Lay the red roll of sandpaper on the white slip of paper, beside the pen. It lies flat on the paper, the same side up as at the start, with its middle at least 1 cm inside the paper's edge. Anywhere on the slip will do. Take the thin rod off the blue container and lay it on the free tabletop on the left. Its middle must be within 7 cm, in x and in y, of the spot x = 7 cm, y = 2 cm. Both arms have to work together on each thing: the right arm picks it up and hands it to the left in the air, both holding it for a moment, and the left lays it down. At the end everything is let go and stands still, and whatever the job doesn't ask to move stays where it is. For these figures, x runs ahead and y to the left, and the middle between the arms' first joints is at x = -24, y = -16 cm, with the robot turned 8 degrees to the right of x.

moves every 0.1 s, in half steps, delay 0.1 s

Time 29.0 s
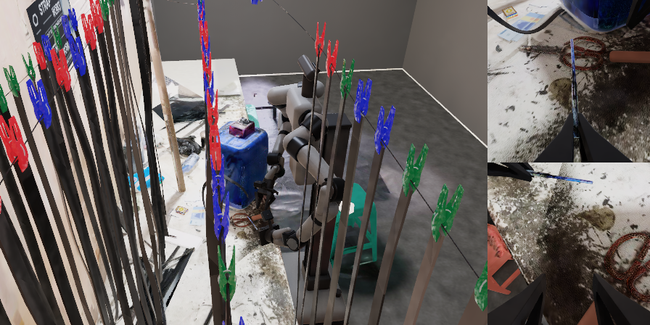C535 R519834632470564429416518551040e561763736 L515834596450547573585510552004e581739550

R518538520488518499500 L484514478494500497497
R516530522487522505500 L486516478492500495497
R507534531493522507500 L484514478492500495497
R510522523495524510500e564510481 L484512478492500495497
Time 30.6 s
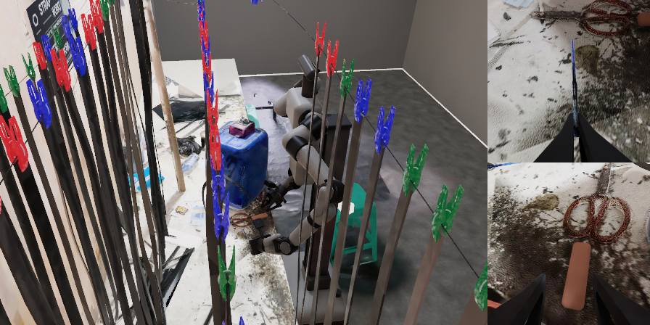C535 R524841644432552448446513583040e591766727 L508840586454557568586510550004e580742551

R498500504 L504504498
R498500504 L504504498
L504504498
L504504500
hold
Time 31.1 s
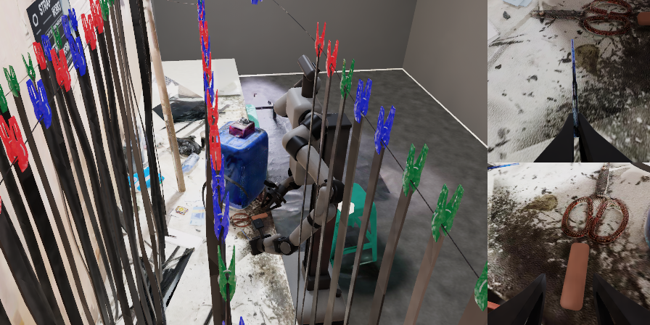C535 R524841644432551448446513583040e591766726 L508840585454558568586510550004e580742551

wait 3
R498516498505500494500 L500518504
R494530495509502491500 L497532506
R492534495509504489500 L493534507
R490524495507504491496e513510471 L487524505
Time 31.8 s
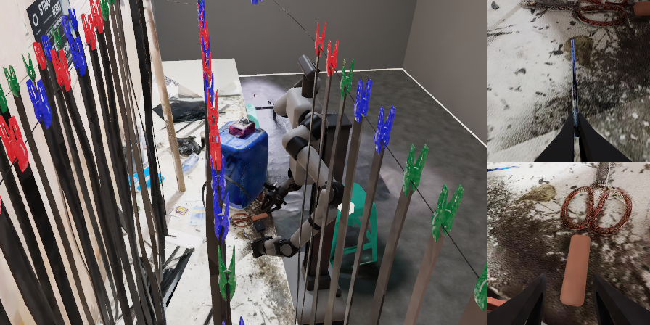C535 R524846643433556451448512585040e592767724 L511847587456559568587507550004e581747554

R492520495505502492500e515508473 L488518501500498502497
R496516496503500494500 L486508500
R501512492503500494500 L486506500
R503514494505500494500 L488508499
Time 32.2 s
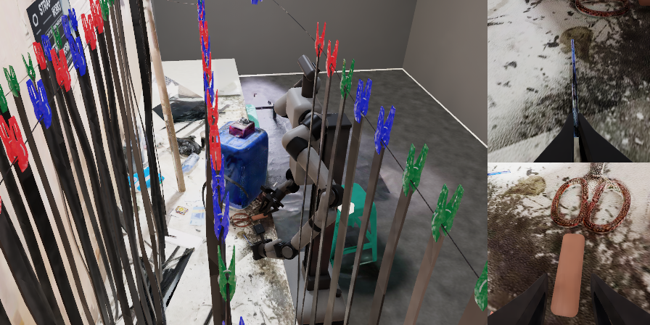C535 R522849644434560454450511586036e593769720 L511850588456559568586507550004e582751557

R501512494 L488506499
R500510496502500496500 L488502499
R500510496e512502485 L488502499
R498506496e512502485 L490500497
